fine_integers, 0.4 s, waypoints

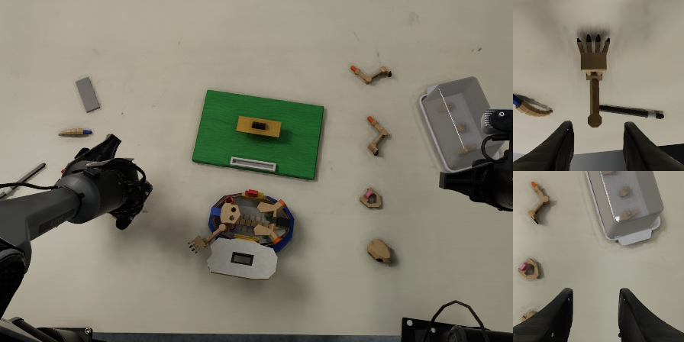R 228 -311 197, 40 -2 -91, -6 -100 0, 34. L 277 310 62, 31 57 -76, -86 51 3, 35. Camera 7 -7 865, 33 1 -94, 0 -100 -1
22827,-31115,19673,30638,-957,6467,3389,27659,30951,6167,-12249,21743,4912,3533

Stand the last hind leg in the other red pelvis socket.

22841,-31117,19679,30635,-957,6477,3427,28671,32198,4311,-12479,21615,4657,3508
